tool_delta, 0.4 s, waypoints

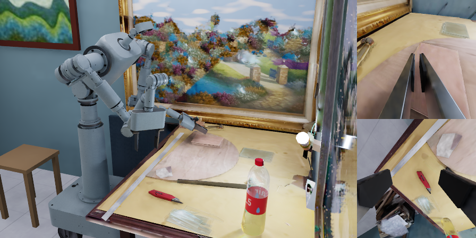R -146 641 1393, -9 100 1, 88 8 46, 88. L 167 801 1970, 87 50 0, 1 -1 -100, 8. Camera 864, 0 34 94, 100 0 0

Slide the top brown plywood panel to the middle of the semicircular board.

R499502499 L497500501500499501501
